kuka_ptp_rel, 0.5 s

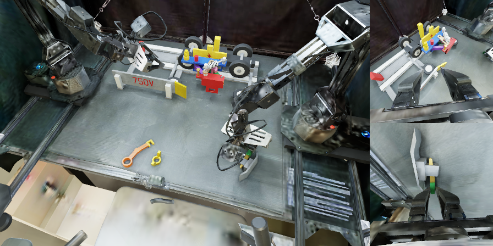R joints 26 6 40 9 60 -47, -130 -273 20, 0 -32 -95, 37 88 -30, 12. L joints -17 -11 41 68 51 -104, 50 96 181, 58 -59 -57, -71 -71 0, 45. Camera -563 -161 708, 57 15 -81, 25 -97 -1

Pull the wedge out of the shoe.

R: PTP_REL {A1 -0.49, A2 0.44, A3 0.22, A4 -0.28, A5 -0.12, A6 -0.50}
R: GRIP(0.0)
L: GRIP(44.7)
